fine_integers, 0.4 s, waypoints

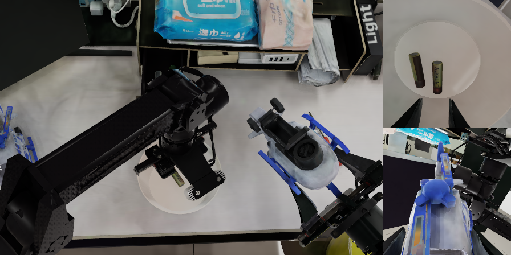R 233 -215 255, 82 57 -2, -55 78 -31, 68. L 318 -22 62, -1 2 -100, -52 85 2, 29. Camera -5 -2 849, 45 -6 -89, -4 -100 5
23290,-21466,25464,-7076,14303,2271,6844,31751,-2248,6181,8543,-30129,-291,2895

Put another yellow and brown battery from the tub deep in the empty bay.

23301,-21480,25480,-7072,14305,2269,2866,31302,-2507,4217,8425,-30184,-238,2230
